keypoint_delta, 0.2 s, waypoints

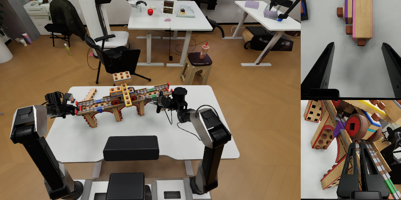R -12 577 462, -97 5 24, 17 -56 81, 5. L -482 748 528, 14 70 70, 98 -1 -19, 64. Camera 804, 1 78 63, 100 -1 0

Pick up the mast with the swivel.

R500499500501498504499503496 L502505502505500499496500500
